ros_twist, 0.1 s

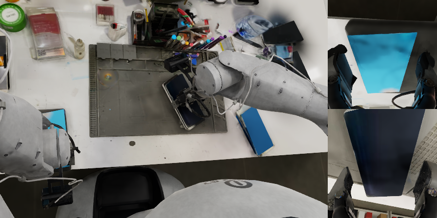R 372 -123 44, 0 0 -100, 43 -90 0, 91. L 211 272 34, 0 0 -100, -9 100 0, 89. Camera 154 199 856, 22 -28 -93, -6 -96 28

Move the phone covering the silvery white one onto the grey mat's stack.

right_twist: {linear: {x: -0.007, y: -0.018, z: 0.116}, angular: {x: 0.00, y: 0.00, z: 0.00}}
right_gripper: {position: 0.092}
left_twist: {linear: {x: -0.003, y: -0.002, z: 0.103}, angular: {x: 0.00, y: 0.00, z: 0.00}}
left_gripper: {position: 0.090}
